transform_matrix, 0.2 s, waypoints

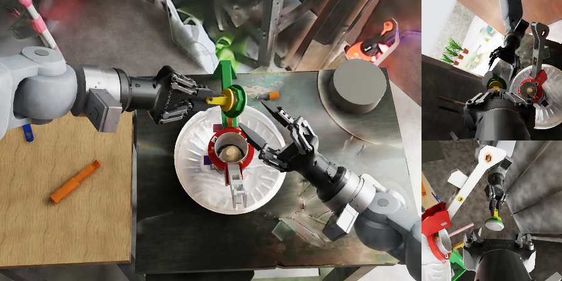R 518 23 186, 49 81 32, 16 -45 88, 72. L 527 85 216, 29 -81 -50, -60 25 -76, 14. Camera 92 60 959, 43 4 -90, 8 -100 0
right matrix: -0.855 0.158 0.493 0.518 0.383 -0.448 0.808 0.023 0.349 0.880 0.323 0.186; gripper: 0.072
left matrix: -0.743 -0.601 0.294 0.527 -0.526 0.253 -0.812 0.085 0.413 -0.758 -0.504 0.216; gripper: 0.014

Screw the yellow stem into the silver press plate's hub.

right matrix: -0.856 0.160 0.492 0.517 0.379 -0.453 0.807 0.024 0.352 0.877 0.327 0.184; gripper: 0.073
left matrix: -0.742 -0.601 0.297 0.529 -0.527 0.249 -0.813 0.084 0.415 -0.759 -0.501 0.217; gripper: 0.000
